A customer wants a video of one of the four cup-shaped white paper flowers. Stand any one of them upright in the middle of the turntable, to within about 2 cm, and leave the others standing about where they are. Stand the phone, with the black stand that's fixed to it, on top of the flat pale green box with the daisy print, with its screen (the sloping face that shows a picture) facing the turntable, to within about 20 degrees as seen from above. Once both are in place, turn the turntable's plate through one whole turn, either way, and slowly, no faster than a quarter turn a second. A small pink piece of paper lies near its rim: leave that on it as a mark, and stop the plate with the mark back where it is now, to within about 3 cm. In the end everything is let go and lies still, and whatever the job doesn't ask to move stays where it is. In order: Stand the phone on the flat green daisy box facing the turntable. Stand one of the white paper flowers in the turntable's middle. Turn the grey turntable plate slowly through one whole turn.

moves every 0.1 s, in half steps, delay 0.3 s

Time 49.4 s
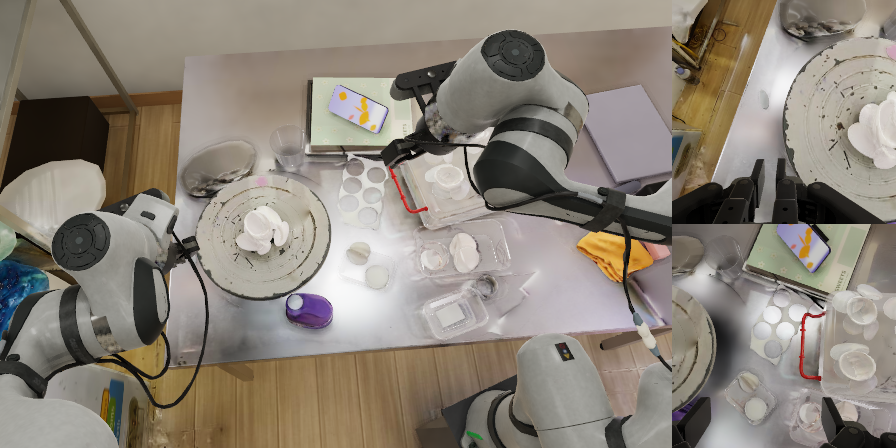C566 R534691366483596522593509535090e643638282 L424716327499596528592491538014e444606201

R539512472503492499500 L529560557495498491493
R527516470501492498500e524522471 L525562551496498494500
R514518469502494496500e517514477 L521560545498496495500
R506522468500494496500 L518554537500496496500
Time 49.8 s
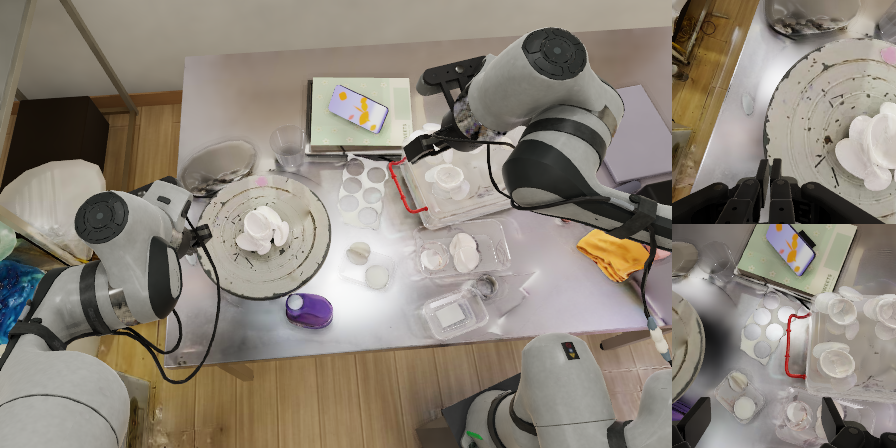C566 R543688367481595524593510536090e648641277 L428723335502597525592489537007e442607213

R500522467500494496500 L516546532
R499522469500494496500 L512532523
R500522471500494496500 L509526519
R501518474500494496500 L508524517
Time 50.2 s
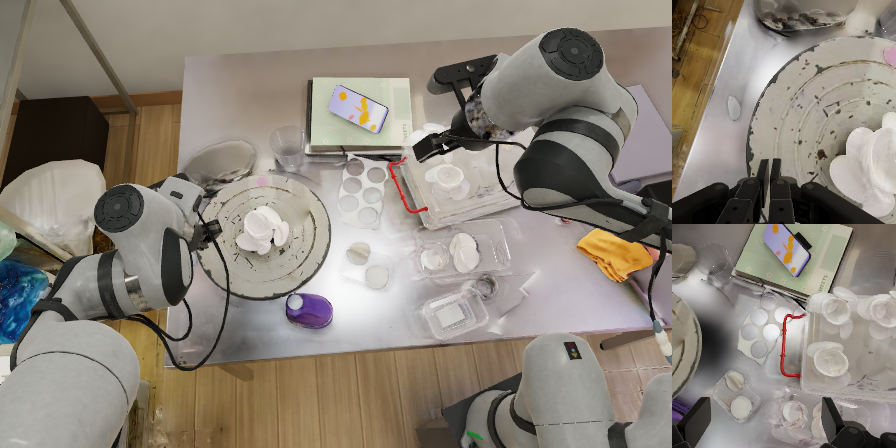C566 R545687367480595524593510536090e650643274 L431732340504597523592487538007e440610222

R504512482 L507524514
R506506492 L509526515499498497500
R505502498 L509528515
L509528515
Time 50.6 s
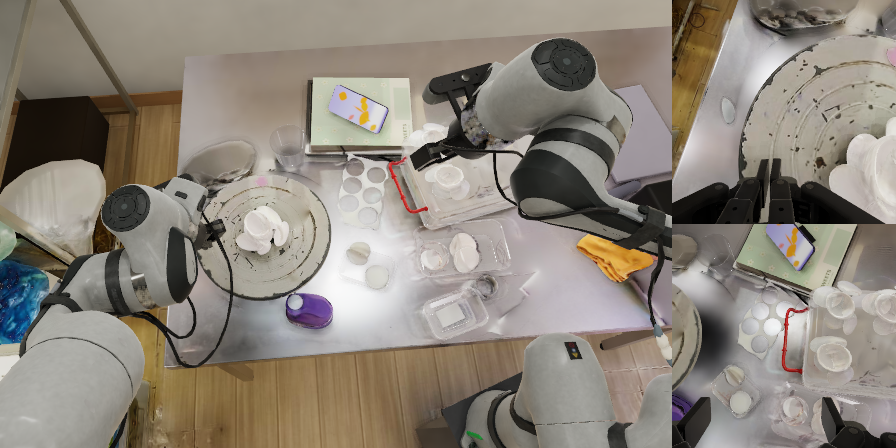C566 R545690364482595524592508538090e650643274 L431735342504597524592487538007e439611225

L507524514
L508518512
L506512511
R497500503 L507508510
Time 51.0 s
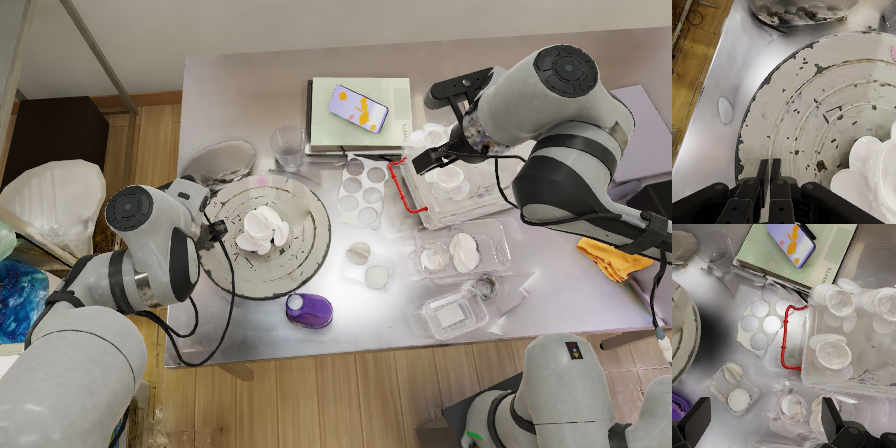C566 R546690363481595524592508539090e651644273 L431737342505597523592487538007e438612227

R497500503 L505506509
R497500503 L505506509
R497500503 L506508507
R497500503 L504506506
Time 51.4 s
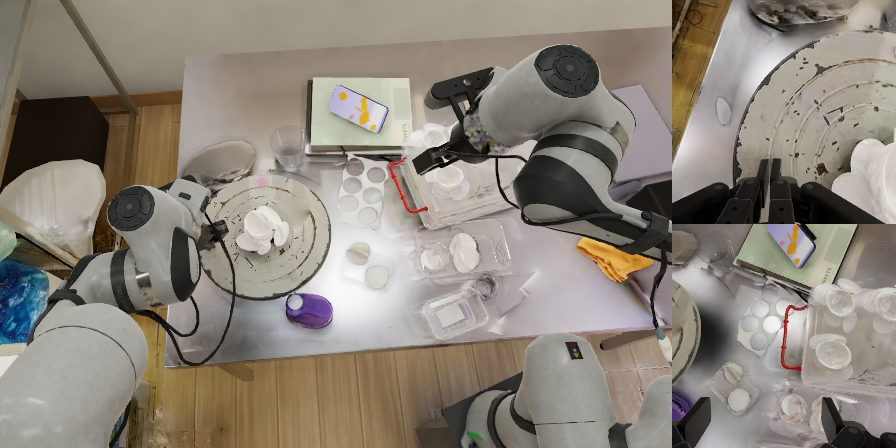C566 R546690363481595524592508539090e651644273 L432738343505597523592487538007e438613228

L503504503
hold
R500500504
R502500505
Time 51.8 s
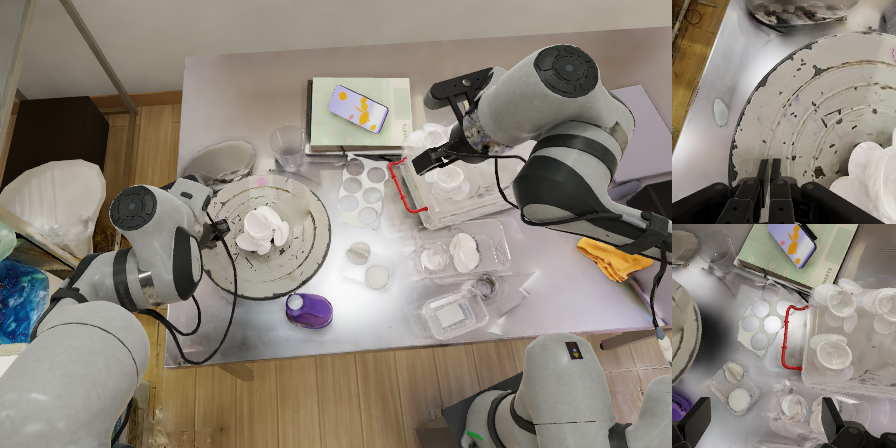C566 R545690363481595524592508539090e651644273 L432739343505597523591486538007e438613229

R502500505
R502500505
R502500505
hold
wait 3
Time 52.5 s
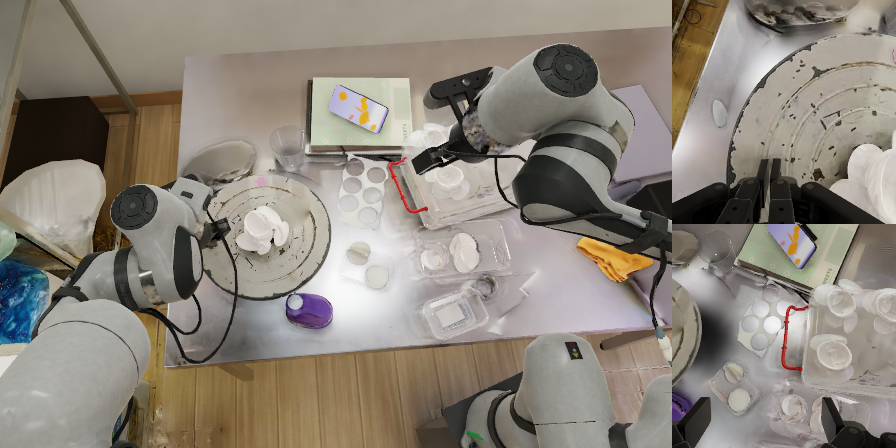C566 R545690363481595524592508539090e651644273 L432739344505597523591486538007e438613229

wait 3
L499506497
L499512497
L498518499
L498524499
L500530500
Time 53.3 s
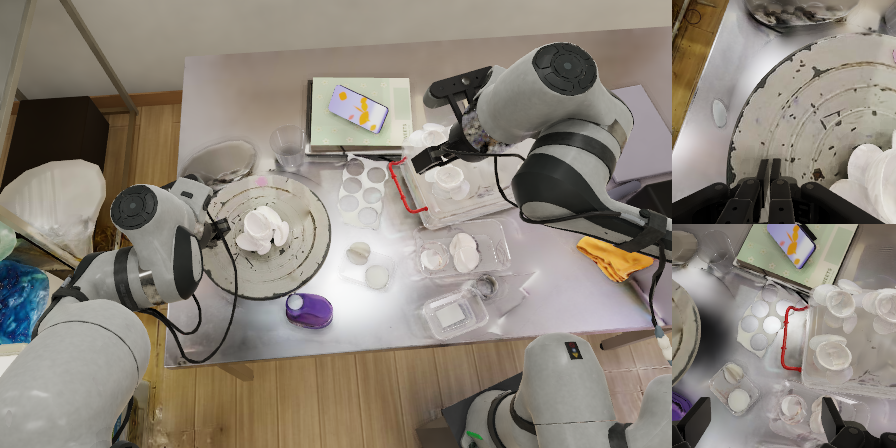C566 R545690364482595524592508539090e651644274 L432739344505597523591486538007e438613229

L500532500
L500528500
L498522499
L499514497
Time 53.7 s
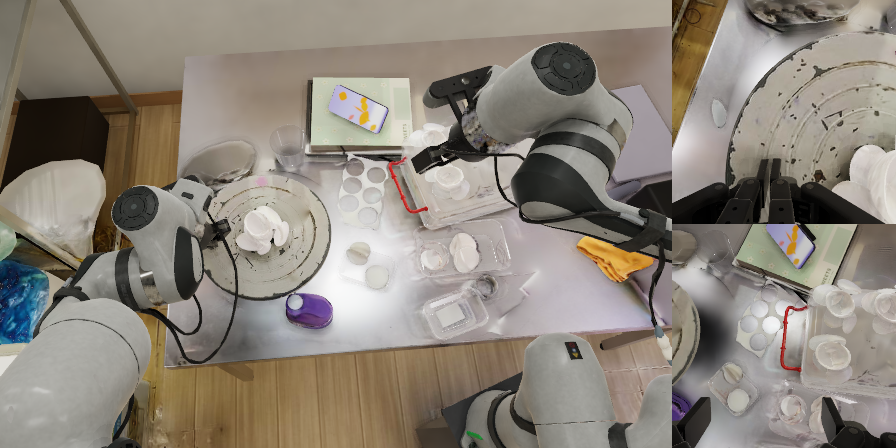C566 R545690364482595524592508539090e650644274 L432741344505597523591486539007e438614230

L499510497
L499510497
L499510497
L499510497
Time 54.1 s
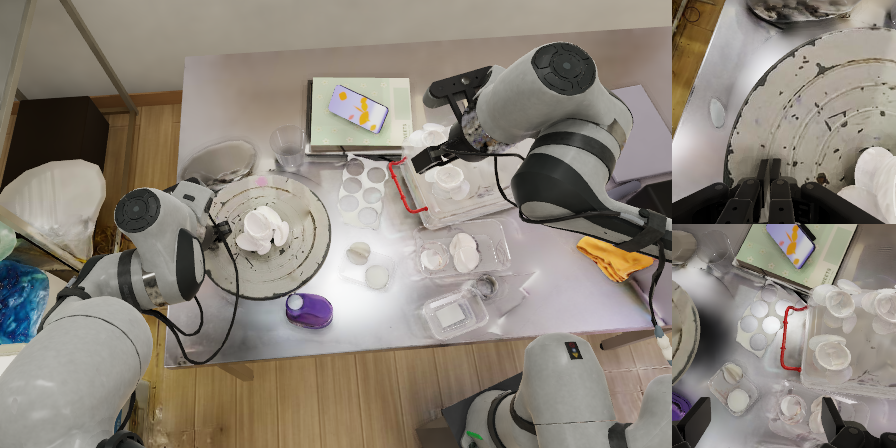C566 R545690364482595524592508539090e650644274 L432742344505597523591486539007e438614231

L500508500
L500506500
L501506498
L501506498
L501506498
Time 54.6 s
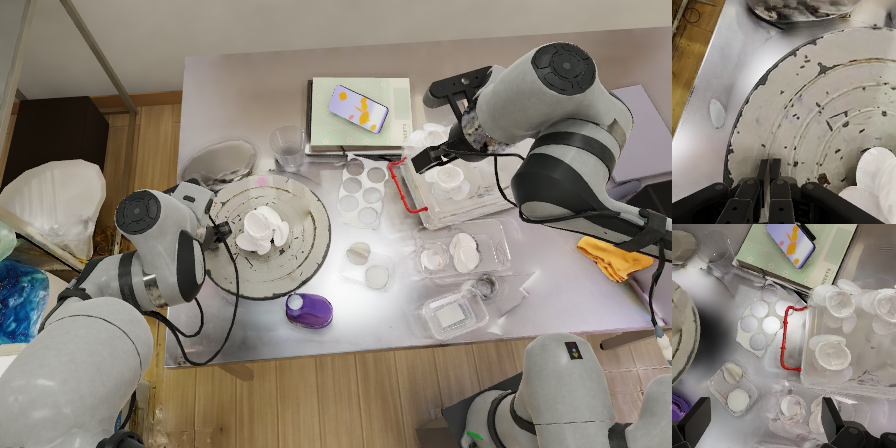C566 R545690364482595524592508539090e650644274 L432743344505597523591486539007e437615231

L501506498
L501506498
L498504504
L496506509
L491506524
L488506541
L485504561
L486506575
L489506583
L494508585
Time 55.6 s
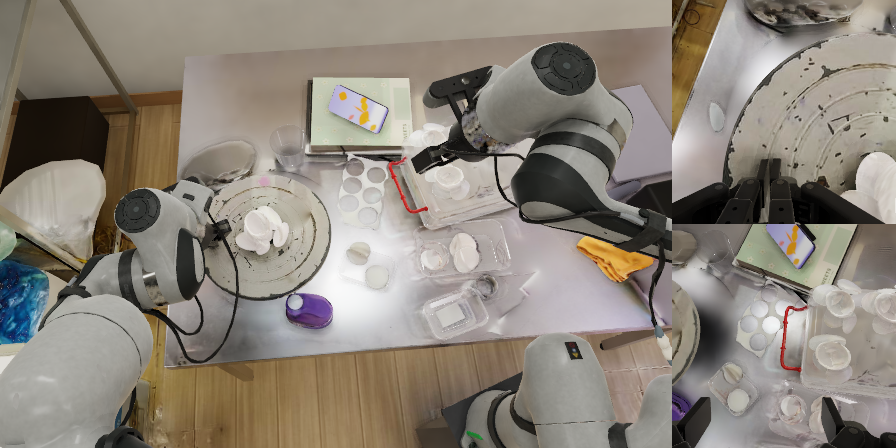C566 R545690364482595524592508539090e650644274 L432743346505597524591485539007e437615233

L503508585
L508508583495500502500
L514512579495498502500
L520514577493498501500
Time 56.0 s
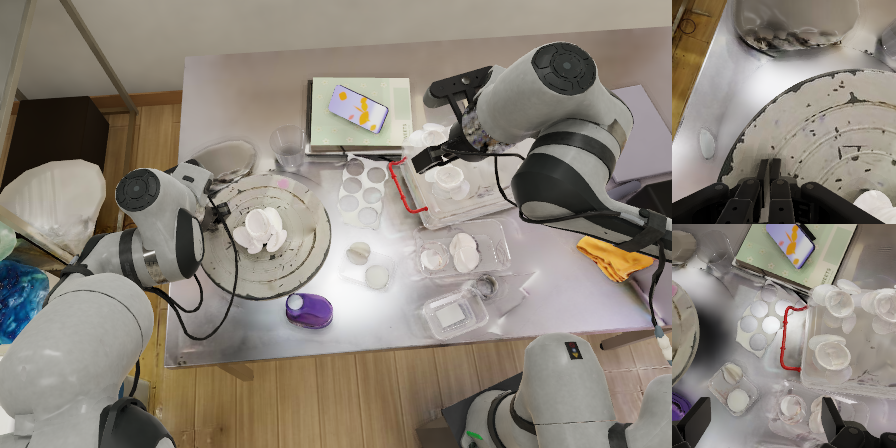C566 R546690364482595524592508539090e650644274 L431743358506597525591485538007e436620240

L525508571493498501500
L529506566493498501500
L534506560495498502500
L538506557494498504500
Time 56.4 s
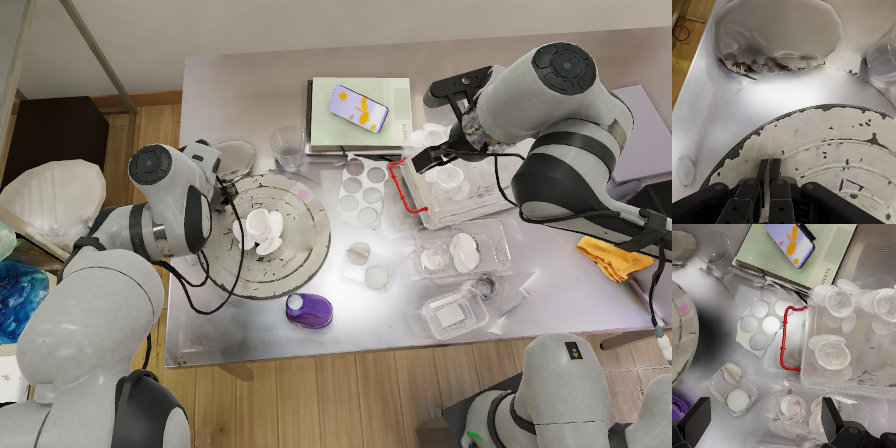C566 R546690364482595524592508539090e650644274 L435743369506597525591484538007e436625247

L543504550494498504500
L546504548494498504500
L550502540495498502500
L551500537
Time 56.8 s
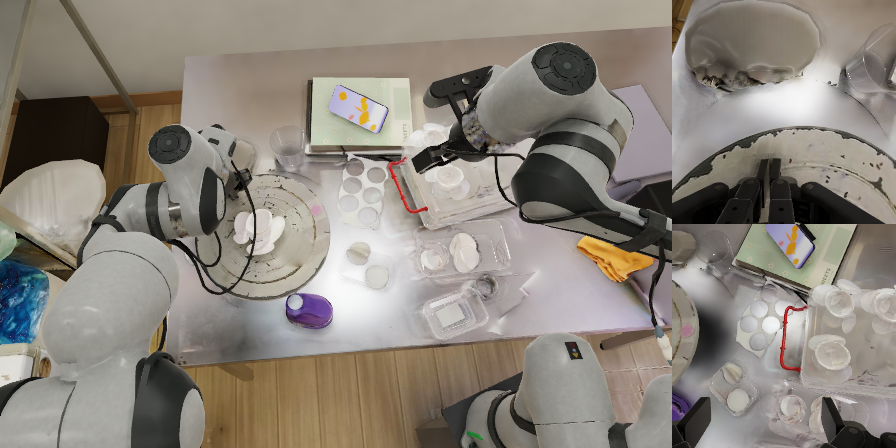C566 R546690364482595524592508539090e650644274 L443743377506597525591485538007e439630252

L551498528497498503500
L552496521496498505500
L553492513496498505500
L555490510496496505500
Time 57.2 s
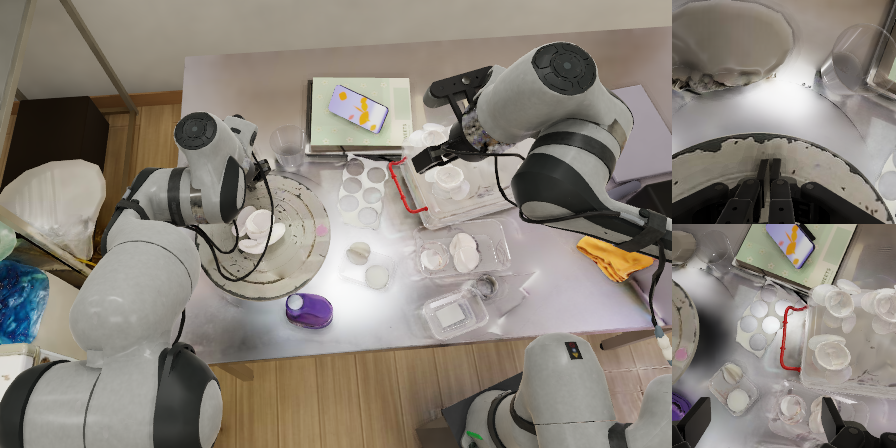C566 R546690364482595524592508539090e650644274 L452743381507597525591484537007e442633255

L556492503497496503500
L554492498
L552492491
L550488483
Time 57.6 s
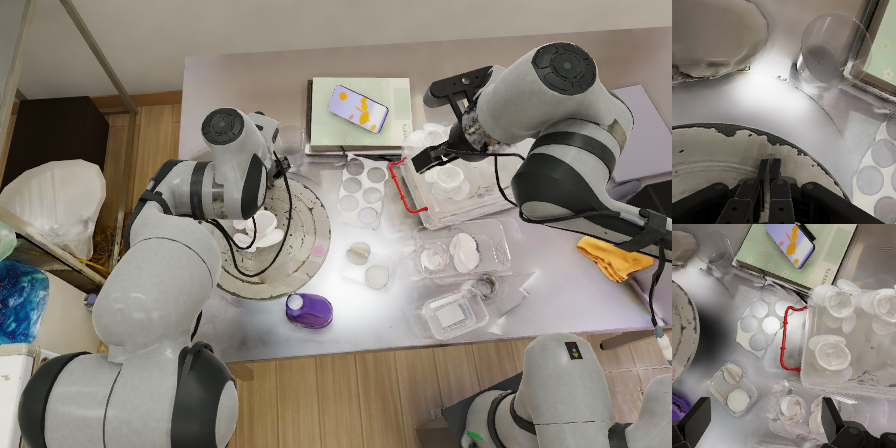C566 R546690364482595524592508539090e650644274 L462743382507597524591484537007e445635256

L547490473
L545490463
L540486450
L538486440
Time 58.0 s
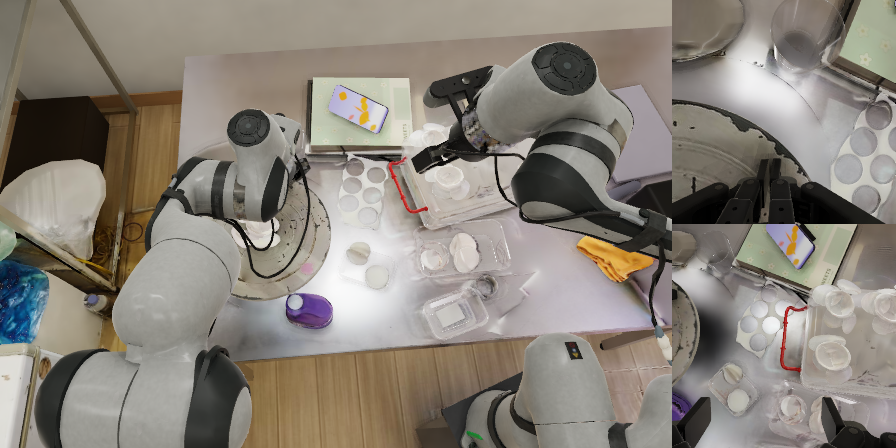C566 R546690364482595524592508539090e650644274 L473743381507597524591484538007e449635256

L532488431
L527490427
L519490419
L514494416
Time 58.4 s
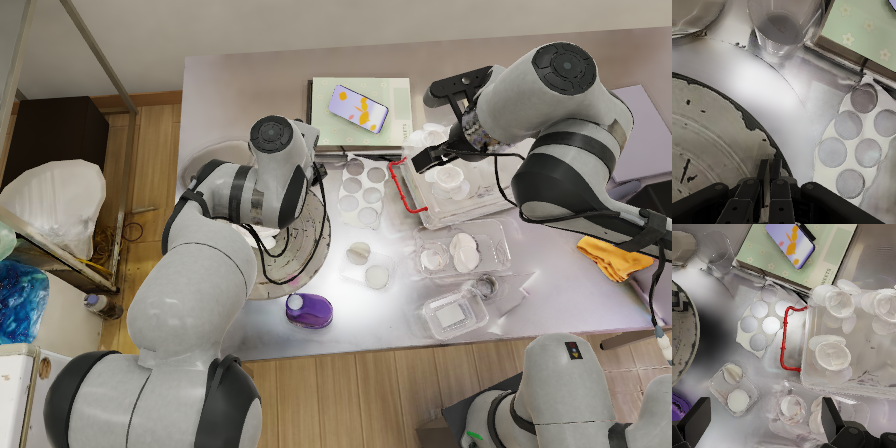C566 R546690364482595524592508539090e650644274 L483743375507597523591484538007e452632254

L506490410
L499488405498498505500
L492488402498498505500
L484488400498498505500
